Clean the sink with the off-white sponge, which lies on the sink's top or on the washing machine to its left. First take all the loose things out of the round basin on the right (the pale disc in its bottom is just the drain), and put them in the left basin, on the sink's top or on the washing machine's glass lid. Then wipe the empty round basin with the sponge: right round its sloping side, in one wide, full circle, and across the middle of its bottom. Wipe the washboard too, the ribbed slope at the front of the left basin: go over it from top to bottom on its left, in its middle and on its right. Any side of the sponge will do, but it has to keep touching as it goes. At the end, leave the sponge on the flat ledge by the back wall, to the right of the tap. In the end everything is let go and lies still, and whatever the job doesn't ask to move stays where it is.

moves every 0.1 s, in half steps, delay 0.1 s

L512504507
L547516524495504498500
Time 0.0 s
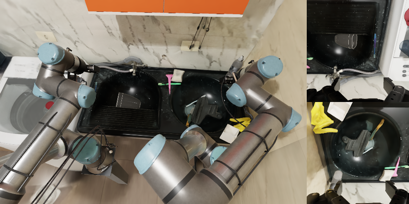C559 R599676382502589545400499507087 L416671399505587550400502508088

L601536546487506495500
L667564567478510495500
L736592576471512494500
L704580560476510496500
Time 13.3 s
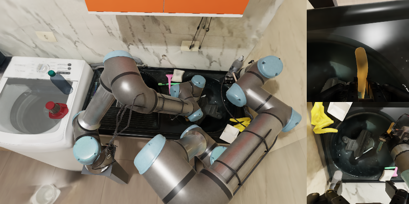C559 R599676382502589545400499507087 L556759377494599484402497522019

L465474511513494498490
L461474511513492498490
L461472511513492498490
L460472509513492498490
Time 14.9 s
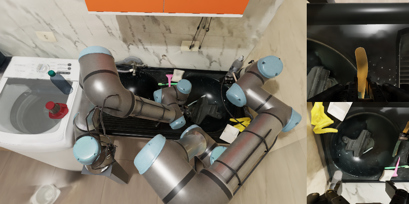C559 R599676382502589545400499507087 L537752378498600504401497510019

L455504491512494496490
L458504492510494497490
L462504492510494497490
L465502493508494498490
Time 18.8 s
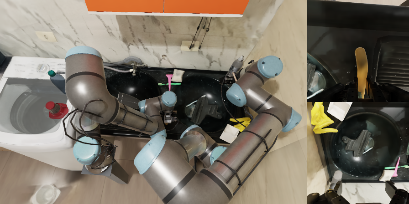C559 R599676382502589545400499507087 L520755374500598519400500502019

L498512501
L497512499
L497512499
L497512499
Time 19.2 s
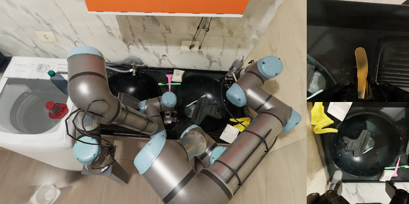C559 R599676382502589545400499507087 L520756374500598519400500502019

L498510501
L500510500
L500510500
L500510500
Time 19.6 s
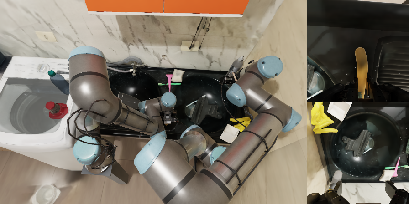C559 R599676382502589545400499507087 L520757374500598519400500502019

L498510501
L498510501
L498510501
L498508501
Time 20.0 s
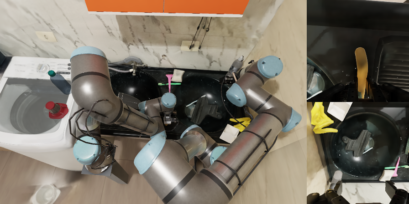C559 R599676382502589545400499507087 L520758374500598519400500502019

L498506501
L498504501
hold
hold
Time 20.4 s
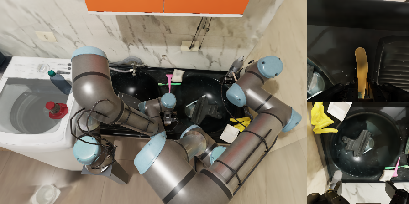C559 R599676382502589545400499507087 L520758374500598519400500502019

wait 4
L499498498500500500540
L499498498500500500540
L502496499500500500540
L502494499502500499540
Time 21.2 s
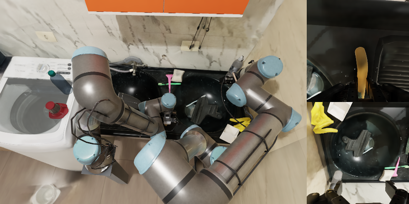C559 R599676382502589545400499507087 L519759374500598519400499502022

L503480501502500499540
L504468503502500499540
L504460503502500499531
L504452504502500499529
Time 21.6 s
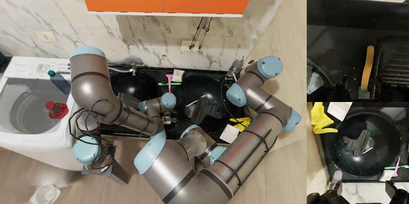C559 R599676382502589545400499507087 L519757374500598519400499502061

L506450504502500499525
L504448504500500500512
L505448506
L504456504
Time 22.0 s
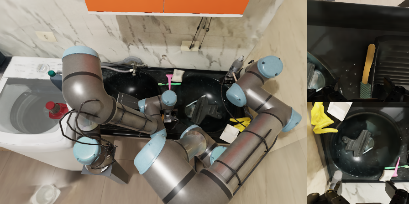C559 R599676382502589545400499507087 L519752375499598519400499502088

L504468504
L504478503
L504486503
L504492503
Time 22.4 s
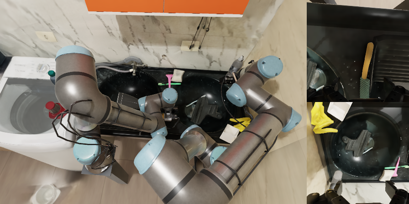C559 R599676382502589545400499507087 L519748375499598519400499502088

L504494503
L505496502
L504496500
L503498501
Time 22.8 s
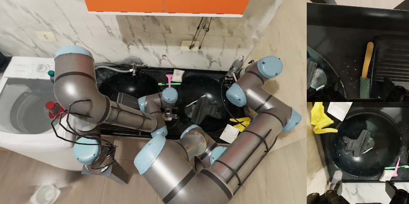C559 R599676382502589545400499507087 L519747375499598519400499502088

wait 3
L512500501499496498500
L540502509492486497500
L581504520483474493500
L624510535471458492500
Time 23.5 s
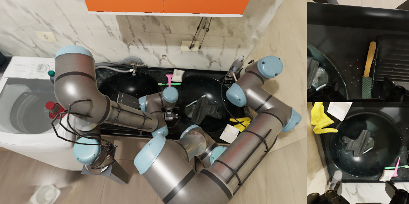C559 R599676382502589545400499507087 L522747376500598518400500500088

L662514552463446489500
L685516567456436488500
L691520580453430490500
L678522586453432490500
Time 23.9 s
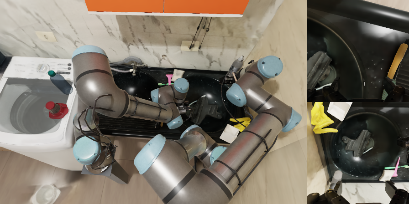C559 R599676382502589545400499507087 L539748381502600505402503479088

L652522583458440492500
L613518567468452494500
L572514547479468497500
L540510527488482499500
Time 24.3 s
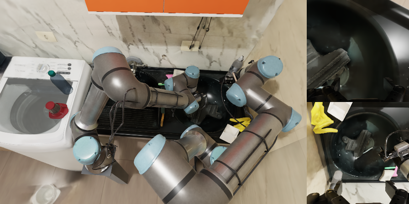C559 R599676382502589545400499507087 L560750391508599487412501453088

L520508514493490499500
L508506507
L504504503
L500504500
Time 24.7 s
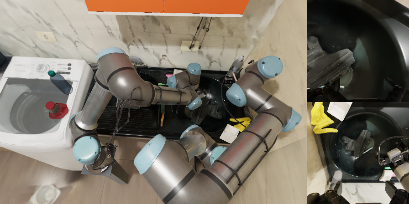C559 R599676382502589545400499507087 L563750393509599485414500450088

hold
hold
hold
hold
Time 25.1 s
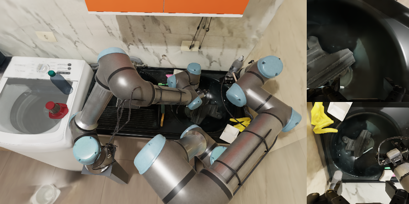C559 R599676382502589545400499507087 L563751393509598485414500449088

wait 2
L514506502500496500500
L558520509498486496500
L618546518495470489500
L683574523491454482500
L732602524486440476500
L694588518488450479500
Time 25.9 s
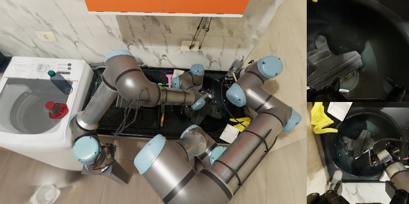C559 R599676382502589545400499507087 L574756395514598484420502440088

L707604512482446478500
L706616506480444477500
L707626498475442477500
L686622493474446479500
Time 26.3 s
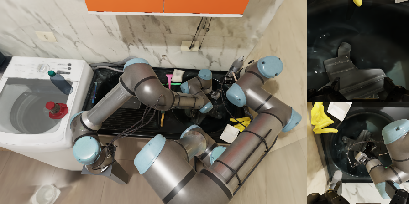C559 R599676382502589545400499507087 L600768397527595483437504423088

L644600489479456484500
L596570491486470489500
L556542492492482493500
L530522494496492496500
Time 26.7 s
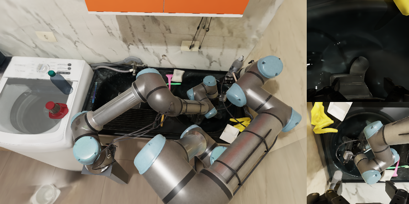C559 R599676382502589545400499507087 L619782396538591480454500411088

L516510497
L510502497
L507500496
L505498497
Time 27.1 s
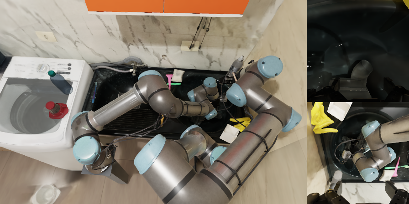C559 R599676382502589545400499507087 L620783396539590480455500411088

hold
hold
hold
hold
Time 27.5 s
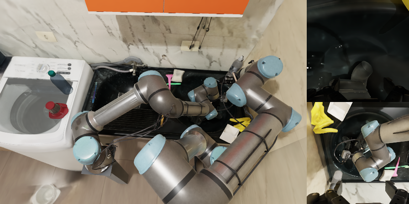C559 R599676382502589545400499507087 L621783396539590480455500411088

hold
L501506502504514503490
L504514503508528503490
L507522501511534504490
L509530500511536504490
L511532499511534504500
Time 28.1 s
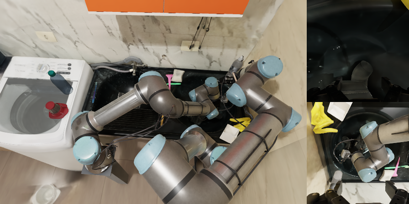C559 R599676382502589545400499507087 L622784396536591479448501415079

L510532497511530504500
L509530496508524503500
L507528496505518502500
L507526496505514502500
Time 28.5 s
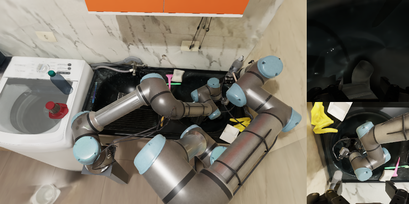C559 R599676382502589545400499507087 L623788396533592478437504422078

L507524496503510501500
L504522496503508501500
L504520496503508501500
L504518496503506501500
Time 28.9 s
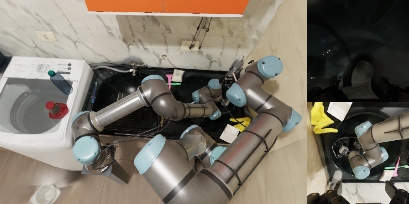C559 R599676382502589545400499507087 L624790395531593478433505426078

L504516498503506501500
L504516498
L504514498
L504514498500504500500
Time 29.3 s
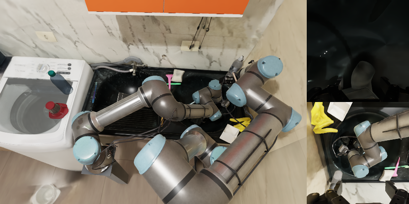C559 R599676382502589545400499507087 L624792395530593478431506428078

L504512498
L502510499
L501510497500504500500
L501510497
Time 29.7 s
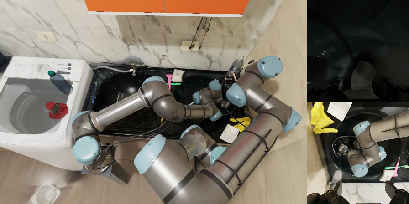C559 R599676382502589545400499507087 L625794394530593478430506428078

L501510497
L501510497501504502500
L502510499
L502510499
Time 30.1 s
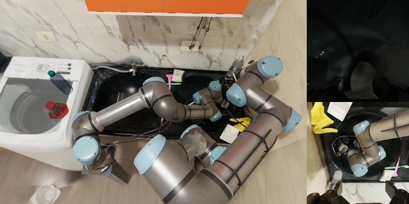C559 R599676382502589545400499507087 L625795394530593478429506429078

L502510499
L502510499503502501500
L502508499
L502506499
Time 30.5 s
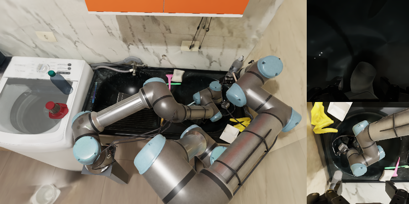C559 R599676382502589545400499507087 L625796394529593478429506430078

hold
hold
hold
hold
L500500500500500500460
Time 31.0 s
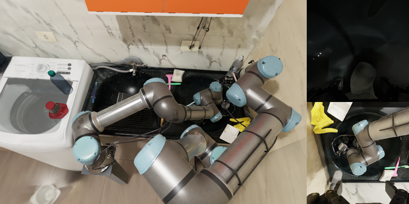C559 R599676382502589545400499507087 L625796394529593478428506431078

L500500500500500500460
L500500500500500500460
hold
L500500500500500500460
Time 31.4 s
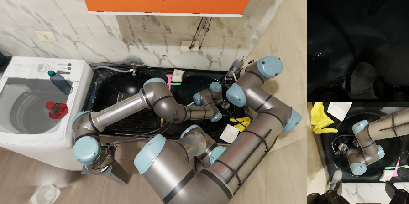C559 R599676382502589545400499507087 L625796394529593478428506431059

L500500500500500500460
L500500500500500500460
L498500501500500500460
hold
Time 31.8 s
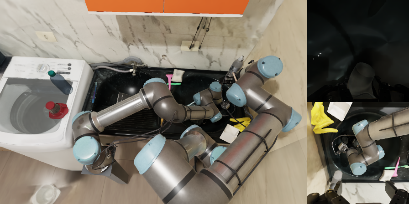C559 R599676382502589545400499507087 L625796394529593479428506431052

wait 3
L496488502
L495476503
L495464503
L496452504
L494446505
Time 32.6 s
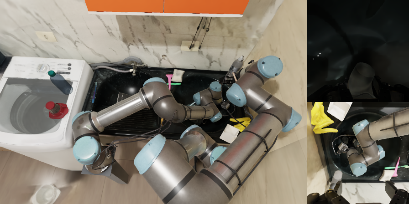C559 R599676382502589545400499507087 L625795394528593478428506431052

L492446506
L492444506
L493446508
L495456507
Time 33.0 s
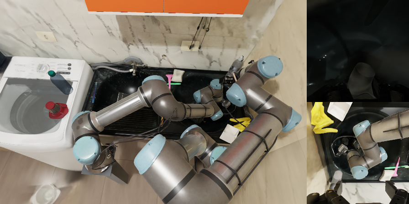C559 R599676382502589545400499507087 L624789394528593478428506431052

L496468506
L497480504
L499486503
L501490502
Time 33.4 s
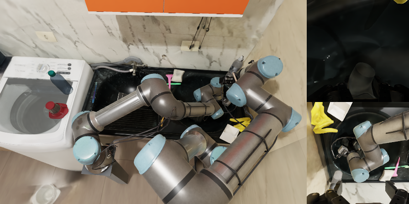C559 R599676382502589545400499507087 L623785394528593478428506431052

L501492502
L501496502
hold
hold
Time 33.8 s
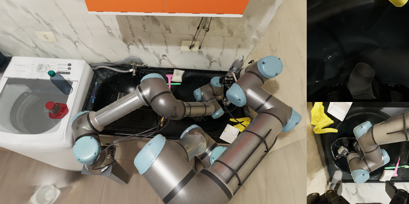C559 R599676382502589545400499507087 L623784395529593478428506431052

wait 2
L497494504
L487474513
L469442531502496499490
L444402550502492499490
L416362568504488500490
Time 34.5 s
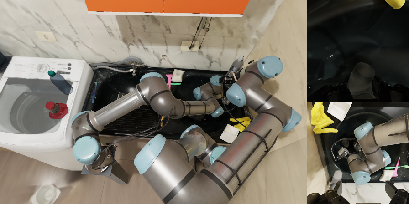C559 R599676382502589545400499507087 L622781396529593479429506430052

L385326583506484499490
L349296592508480498490
L374336571506484499490
L345322570506480499490
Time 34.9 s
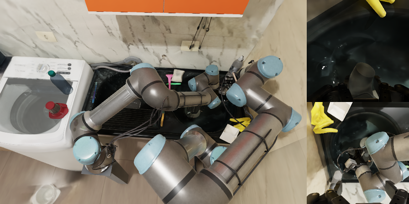C559 R599676382502589545400499507087 L610762406531594483433508426052

L313308568509478500490
L344348550507482501490
L305330547507480501490
L269324538509478500490
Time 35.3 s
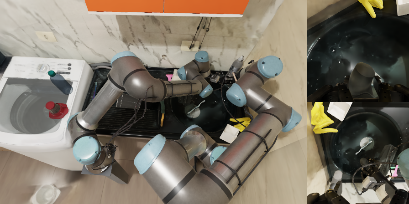C559 R599676382502589545400499507087 L591740414532594488439511421052

L308360526507482501490
L269352516507478501490
L327396507505484502490
L286388496507480501490
